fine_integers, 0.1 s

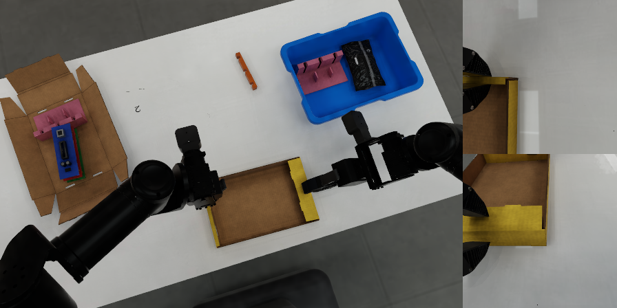R 304 -194 36, 2 66 -75, -3 -75 -66, 30. L 351 59 31, -7 0 -100, -3 -100 0, 9. Camera 209 37 1024, 23 -7 -97, -29 -96 0
30443,-19353,3619,-24227,457,-135,2986,35117,5885,3081,-31390,481,1057,867

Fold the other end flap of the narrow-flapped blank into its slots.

30343,-18969,3552,-26148,375,-137,2246,35111,5887,3066,-31383,473,1061,0
